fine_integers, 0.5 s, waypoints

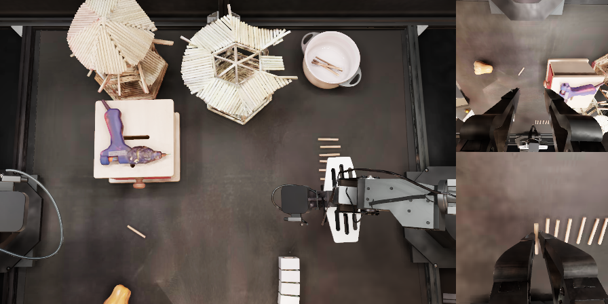R 30 -212 45, 0 3 -100, 100 4 0, 3. L 12 316 246, 1 -26 -97, 100 2 1, 32. Camera -2 -3 871, 16 -1 -99, -1 -100 1
2963,-21239,4524,-21656,-22437,-373,262,1174,31636,24618,20610,20984,-2631,3196

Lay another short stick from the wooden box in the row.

3169,-22224,1472,-22132,-22381,221,0,1161,31661,24621,20551,20926,-2763,3228
